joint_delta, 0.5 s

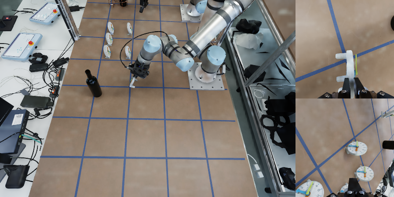R joints 93 -89 126 -154 -52 -142, 487 -41 228, 30 64 -70, 30 64 71, 0. L joints -55 -91 -124 -43 76 -42, 504 494 150, 30 -8 -95, 92 -24 31, 10. Camera 449 1126 1008, -3 -48 -88, -100 -2 4

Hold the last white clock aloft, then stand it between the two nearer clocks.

R500500500500500500501 L501528530442500501490
